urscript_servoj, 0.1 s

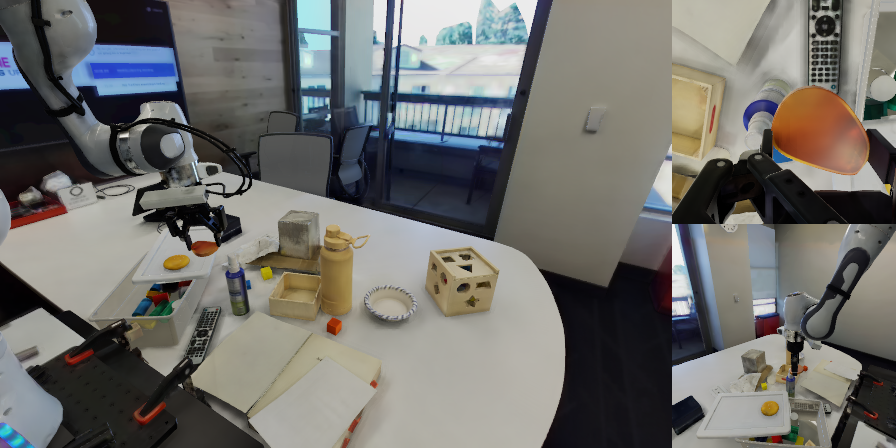R joints 37 12 -20 -143 -6 156 -11, 457 119 233, 3 -11 -99, -52 84 -11, 70. Camera -8 -532 643, 78 45 -44, 49 -87 -1
servoj([0.6470, 0.2164, -0.3530, -2.4990, -0.1007, 2.7154, -0.1872])
rq_move(53)

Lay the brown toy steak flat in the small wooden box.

servoj([0.5810, 0.3767, -0.4146, -2.2669, -0.0023, 2.6208, 0.0055])
rq_move(120)
